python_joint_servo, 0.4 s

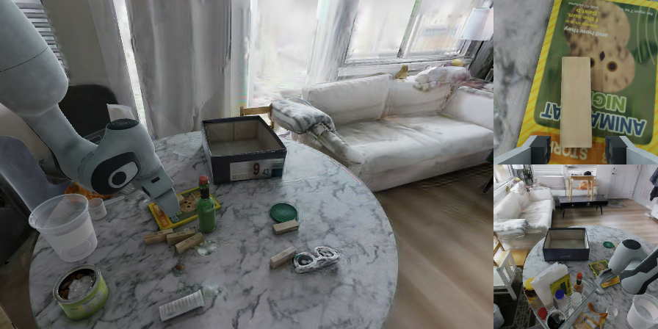R joints 4 31 -4 -133 -3 173 59, 541 1 36, 16 -3 -99, -19 -98 0, 41. Camera 216 -516 568, 69 46 -56, 57 -82 3
arm.servo_j([0.069, 0.540, -0.063, -2.317, -0.046, 3.022, 1.037])
arm.gripper.move(0.041)

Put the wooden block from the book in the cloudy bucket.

arm.servo_j([0.068, 0.577, -0.060, -2.296, -0.044, 3.042, 1.037])
arm.gripper.move(0.042)
